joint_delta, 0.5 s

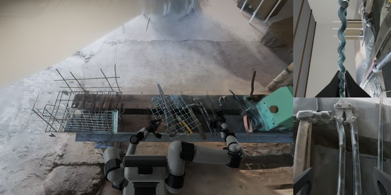R joints -40 91 -68 -80 79 -16 -30, 409 -536 115, 79 19 -58, 24 -97 2, 73. L joints 33 9 -25 -131 -98 -35 -12, 382 -118 121, 61 -79 -1, -1 0 -100, 5. Camera -123 4 1231, 54 -1 -84, 0 -100 1

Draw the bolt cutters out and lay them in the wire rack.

R522481520543520488474501 L500500500500500500500495
